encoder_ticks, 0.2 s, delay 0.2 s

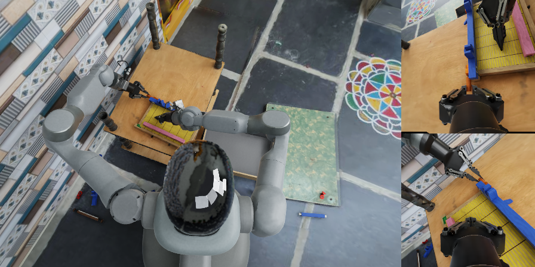R joints 24 79 -73 90 127 -17 26, 468 266 391, 25 68 -69, 62 -66 -43, 0. L joints 140 35 -85 -62 -32 -32 54, 593 324 389, 18 -52 -84, -87 32 -39, 13. Camera -41 0 1533, 36 2 -93, 9 -100 2
2316,2942,1213,3067,3498,1851,2343,0,3643,2449,1079,1343,1690,1686,2664,13

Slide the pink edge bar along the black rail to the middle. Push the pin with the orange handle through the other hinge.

2314,2942,1210,3066,3499,1851,2346,0,3642,2445,1075,1322,1695,1700,2659,0
